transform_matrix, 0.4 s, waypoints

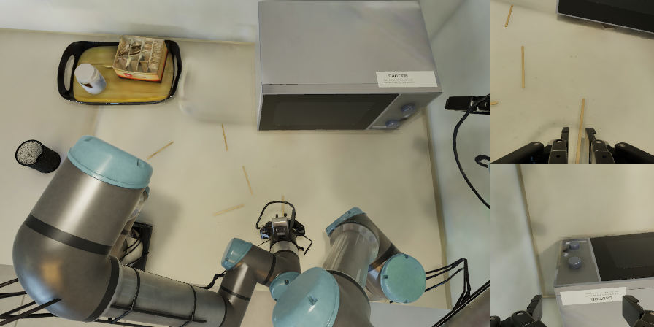R 379 -462 428, 48 0 -88, 0 100 0, 88. L 143 -109 51, 62 -3 -79, 17 -97 17, 22. Camera 11 9 1012, 30 1 -95, 9 -100 1
right matrix: -0.877 -0.001 0.480 0.379 -0.001 1.000 0.001 -0.462 -0.480 0.001 -0.877 0.428; gripper: 0.088
left matrix: 0.770 0.166 0.616 0.143 0.233 -0.972 -0.030 -0.109 0.594 0.166 -0.787 0.051; gripper: 0.022

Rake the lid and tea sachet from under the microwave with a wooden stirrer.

left matrix: 0.765 0.035 0.644 0.124 0.027 -0.999 0.022 -0.121 0.644 0.001 -0.765 0.031; gripper: 0.020
